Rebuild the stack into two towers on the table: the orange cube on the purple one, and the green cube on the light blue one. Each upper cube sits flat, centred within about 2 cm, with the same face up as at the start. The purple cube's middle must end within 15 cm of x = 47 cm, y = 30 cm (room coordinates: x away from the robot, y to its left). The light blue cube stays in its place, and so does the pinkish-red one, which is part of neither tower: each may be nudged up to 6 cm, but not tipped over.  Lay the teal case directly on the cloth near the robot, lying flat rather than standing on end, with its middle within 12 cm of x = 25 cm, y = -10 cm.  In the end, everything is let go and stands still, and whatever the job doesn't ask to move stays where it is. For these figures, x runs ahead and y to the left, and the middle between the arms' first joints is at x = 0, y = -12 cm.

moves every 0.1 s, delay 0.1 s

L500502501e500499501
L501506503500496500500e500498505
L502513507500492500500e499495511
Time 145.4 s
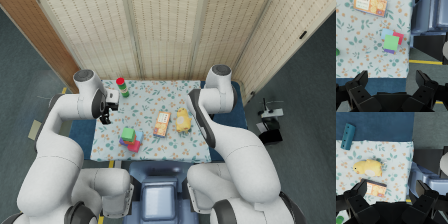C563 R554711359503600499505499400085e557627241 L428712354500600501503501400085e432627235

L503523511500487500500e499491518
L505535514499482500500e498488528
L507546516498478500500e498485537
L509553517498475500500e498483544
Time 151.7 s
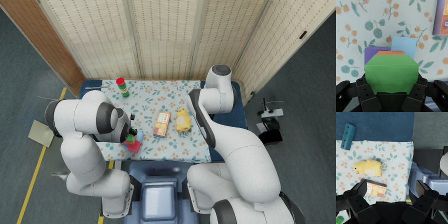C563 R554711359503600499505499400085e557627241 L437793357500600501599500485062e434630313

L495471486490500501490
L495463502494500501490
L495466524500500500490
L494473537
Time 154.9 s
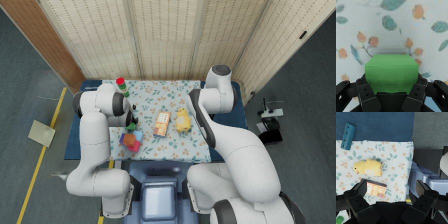C563 R554711359503600499505499400085e557627241 L432825392499600501599501486062e432664345

L498504504
L498502504500502499490
L498500503
L498499502
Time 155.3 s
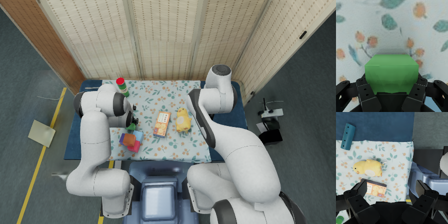C563 R554711359503600499505499400085e557627241 L432827392499600501599501486062e432665345

L498498502
L498498502
L498498502
L498498502
L498498502
L498498502
L498498502
L499499501
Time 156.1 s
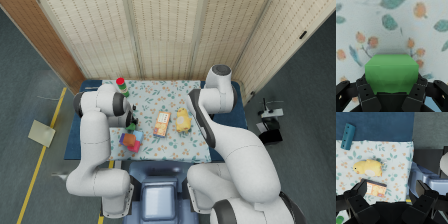C563 R554711359503600499505499400085e557627241 L431827392499600501599501485062e432665345

hold
hold
L502499500
L502499500
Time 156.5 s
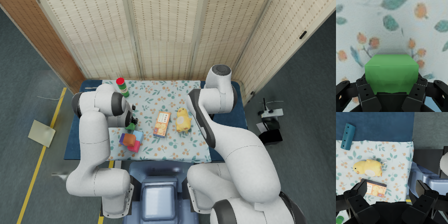C563 R554711359503600499505499400085e557627241 L431827393500600501599500484062e430665345

hold
hold
hold
hold
L500499499499500501523
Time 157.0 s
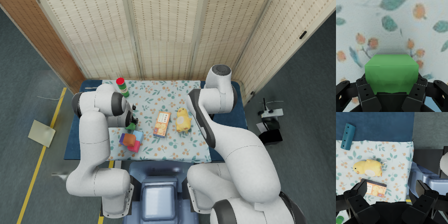C563 R554711359503600499505499400085e557627241 L431827393500600501599500484062e430665345

L500499499499500501523
L500499500499500501523
L500499500499500501516
hold
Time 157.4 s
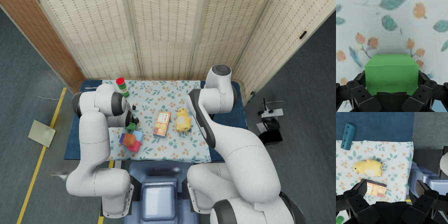C563 R554711359503600499505499400085e557627241 L431827393500600500599500484083e430665345

L499498500
L499485495498500501500
L498472490496500500500
L499461490497491500500
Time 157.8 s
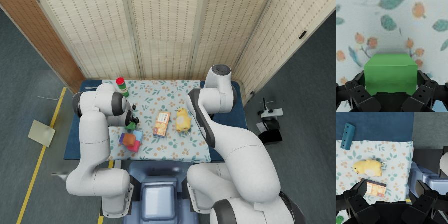C563 R554711359503600499505499400085e557627241 L431826393500600499599500484084e431664345

L499453491498483500500
L499453489500476501500
L500456487500472500500
L502461484501471500500
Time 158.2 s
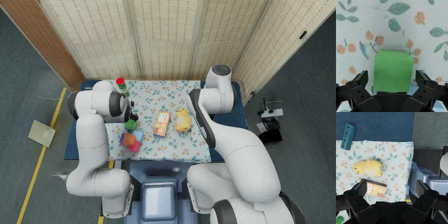C563 R554711359503600499505499400085e557627241 L431815393499600497600500497084e432656340

L503464482501471500500
L502467480501470500500
L502468477501470500500
L503469476502470500500
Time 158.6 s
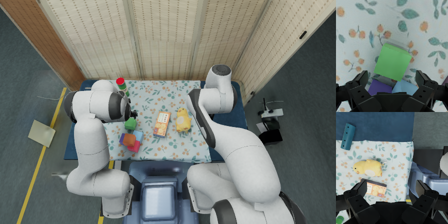C563 R554711359503600499505499400085e557627241 L431805391499600498597501524084e435647333

L504470475502470499500
L505472472502470499500
L505474471502470499500
L504476468502470499500
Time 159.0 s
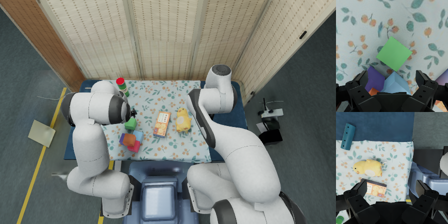C563 R554711359503600499505499400085e557627241 L432797386499600500586501550084e438640326

L504478466502470499500
L504480465502470499500
L504482465503470499500
L504485466503470499500
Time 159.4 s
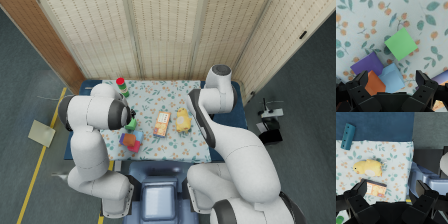C563 R554711359503600499505499400085e557627241 L434792378500600500569500572084e440635319

L504487466504470499500
L503491466504470499500
L503494466504470500500
L501499468503473500500
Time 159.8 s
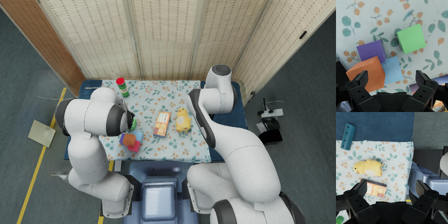C563 R554711359503600499505499400085e557627241 L436789370501600501546499589084e441631313

L501503471502475500500
L500506475502479500500
L499509479501481500500
L498512483501487500500
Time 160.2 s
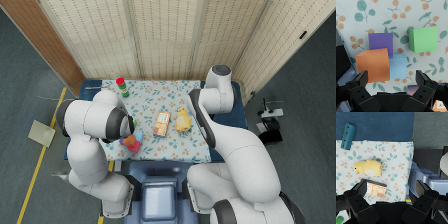C563 R554711359503600499505499400085e557627241 L438790362501600501525498597084e442630312

L495515486501491501500
L492515490501494501500
L491516492500496502500
L491516493500497502500
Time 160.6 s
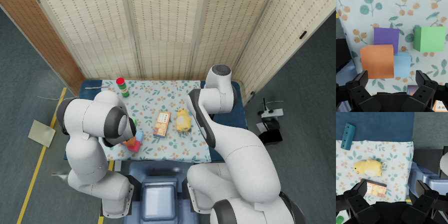C563 R554711359503600499505499400085e557627241 L439792359502600502518498598084e442631313

L492515494
L494515496
L494513497
L493511497500499501500
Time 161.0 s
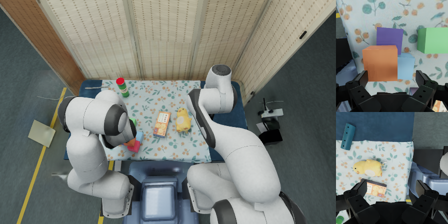C563 R554711359503600499505499400085e557627241 L438795357501600501517499599084e441633316

L493509497
L493508498499499501500e506506508
L493507498e506506507
L495507499
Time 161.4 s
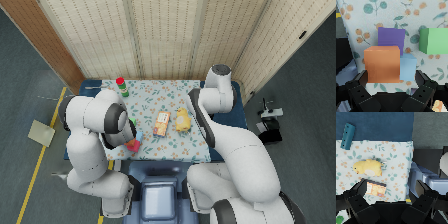C563 R554711359503600499505499400085e557627241 L438796356501600500516500599084e441633317

L496507499
L496507499
L496506499
L496506499
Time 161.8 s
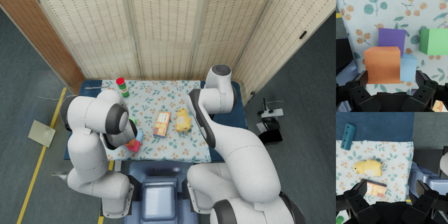C563 R554711359503600499505499400085e557627241 L437796356501600500516500599084e442634317

L497504499
L499503500
hold
hold
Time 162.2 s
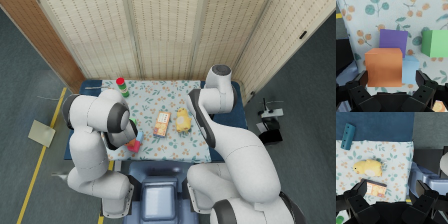C563 R554711359503600499505499400085e557627241 L437798356501600499516501599084e442635319

L500498501
L499498500
L499498500
L500498500
hold
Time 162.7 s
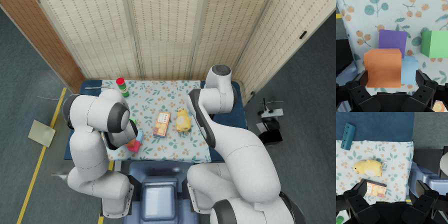C563 R554711359503600499505499400085e557627241 L437798356500600499516501599084e442635319

L500498499
L500498499
L500498499
L500498499
L500498499
L500498499
L500498499
L500498499
L499498499
L499499499
L499499495
L499499493
L499499490
L500499492
L500499493
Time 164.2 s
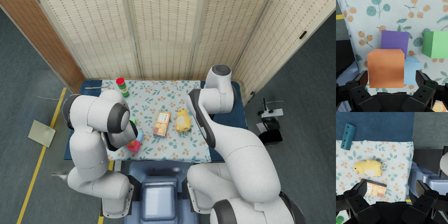C563 R554711359503600499505499400085e557627241 L436798354499600499516501599084e443635319

L499498494
L499499496
L499499497
L500499498
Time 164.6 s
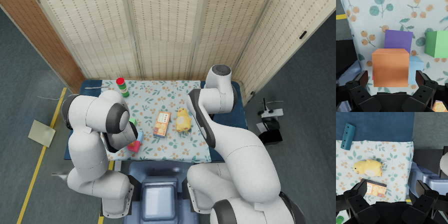C563 R554711359503600499505499400085e557627241 L436798353499600499516501599084e442634319

L500500499
hold
hold
hold
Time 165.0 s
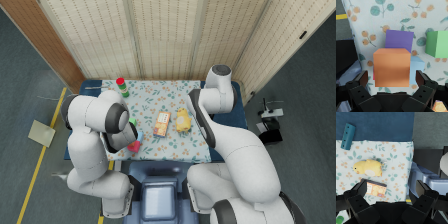C563 R554711359503600499505499400085e557627241 L436798352499600500516501599084e441634319

hold
hold
hold
hold
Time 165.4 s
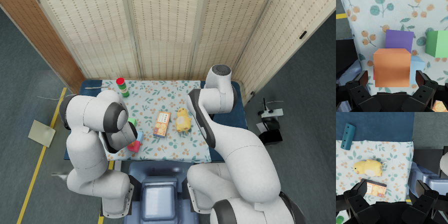C563 R554711359503600499505499400085e557627241 L436798352500600500516500599084e440634319

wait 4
L500505501
L500511502
L500516502501500500500
L499522502
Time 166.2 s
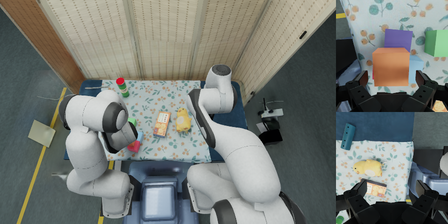C563 R554711359503600499505499400085e557627241 L436797353500600501516499599084e439635319

L498527501
L499531501
L501531503
L502531504
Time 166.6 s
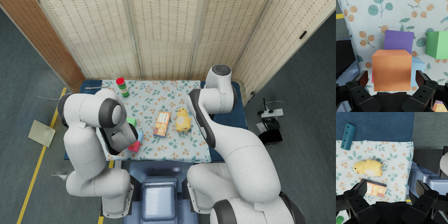C563 R554711359503600499505499400085e557627241 L436801352500600502516498599084e435638324

L502529504
L502527504
L502524504
L503522504
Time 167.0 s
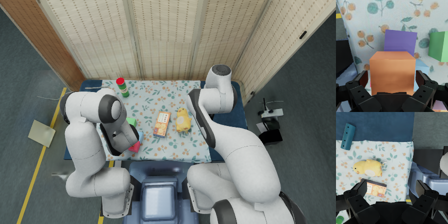C563 R554711359503600499505499400085e557627241 L435806352499600501515499599084e433643329

L503518504
L503515504
L503513504500501499460
L502511503500501499460
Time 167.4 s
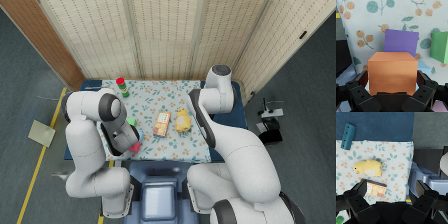C563 R554711359503600499505499400085e557627241 L435808352499600501514499599084e432645332

L502511502500501499460
L502510501499500499460
L502508499498500499460
L502506499498499500460
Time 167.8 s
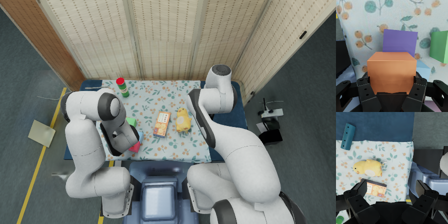C563 R554711359503600499505499400085e557627241 L435809352500600501516499599061e431646333

L502503498498499500460
L502501498
L502498498
L502494498
L504485495497499500490
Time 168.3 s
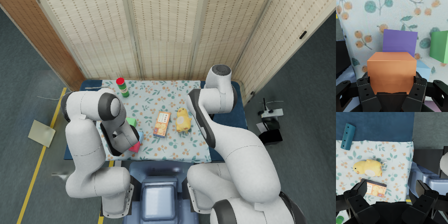C563 R554711359503600499505499400085e557627241 L435809352499600501516499599061e431646332

L505476493496499500490
L513473494498499500490
L521471496500500500490
L526478497502505499490
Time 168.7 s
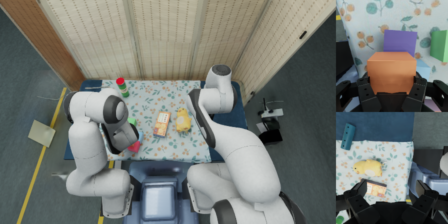C563 R554711359503600499505499400085e557627241 L436806353499600499518501598061e437642329

L525486497502509499490
L519496495501507499490
L513503495501504500490
L507509494
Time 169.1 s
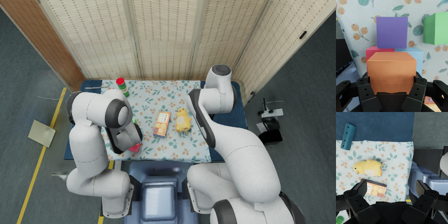C563 R554711359503600499505499400085e557627241 L443803353500600501524499597061e440640325

L503513494
L500514494
L499514496
L500513499
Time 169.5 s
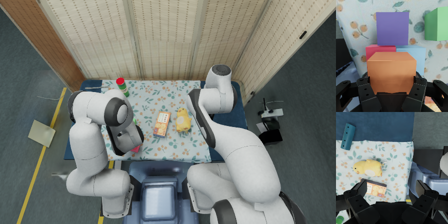C563 R554711359503600499505499400085e557627241 L445805352500600502525498597061e439642328

L501513501
L502512501499501499490
L502510501
L502507500
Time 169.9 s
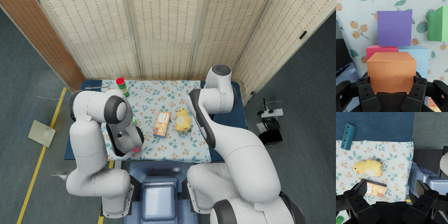C563 R554711359503600499505499400085e557627241 L445807351500600501525499597061e438645331

L502505500499501500490
L501504499
L501504499
L501504499
L501504499
L501504499
L501504499
L501503499
